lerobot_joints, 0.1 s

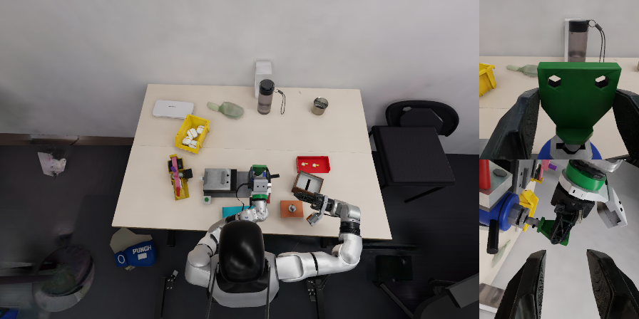R joints -16 -84 2 19 -84 -65 -73, 244 -208 186, 37 93 -8, -31 20 93, 33. L joints -58 -6 -47 -3 -32 31 72, 355 -77 187, 100 -5 0, -5 -100 -1, 54. Camera 2 0 1058, 41 0 -91, -4 -100 -2
{"right_j1.pos": -16.2, "right_j2.pos": -83.5, "right_j3.pos": 1.6, "right_j4.pos": 19.2, "right_j5.pos": -84.2, "right_j6.pos": -64.8, "right_j7.pos": -73.3, "right_grip.pos": 40, "left_j1.pos": -58.1, "left_j2.pos": -5.7, "left_j3.pos": -46.5, "left_j4.pos": -2.9, "left_j5.pos": -32.0, "left_j6.pos": 30.9, "left_j7.pos": 71.8, "left_grip.pos": 66}

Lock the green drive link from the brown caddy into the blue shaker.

{"right_j1.pos": -16.2, "right_j2.pos": -83.5, "right_j3.pos": 1.6, "right_j4.pos": 19.2, "right_j5.pos": -84.2, "right_j6.pos": -64.8, "right_j7.pos": -73.3, "right_grip.pos": 42, "left_j1.pos": -57.0, "left_j2.pos": -5.4, "left_j3.pos": -47.3, "left_j4.pos": -1.8, "left_j5.pos": -31.4, "left_j6.pos": 29.2, "left_j7.pos": 71.2, "left_grip.pos": 42}
